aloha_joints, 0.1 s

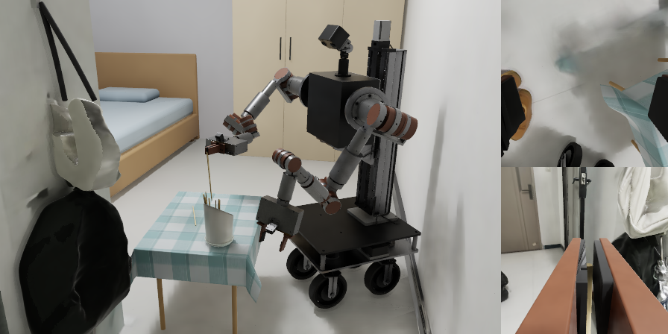R joints -40 95 37 -81 -28 43 59, 589 133 408, 83 56 4, 56 -83 0, 4. L joints -112 -104 78 -118 19 122 -30, 460 444 160, 24 0 -97, 60 -78 15, 72. Camera 988 1678 923, -32 -88 -34, -94 34 0
[-1.963, -1.811, 1.360, -2.059, 0.337, 2.122, -0.522, 1.00, -0.696, 1.651, 0.653, -1.421, -0.485, 0.742, 1.023, 0.06]

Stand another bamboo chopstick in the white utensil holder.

[-1.963, -1.811, 1.360, -2.059, 0.337, 2.122, -0.522, 1.00, -0.770, 1.661, 0.648, -1.384, -0.601, 0.689, 1.095, 0.00]
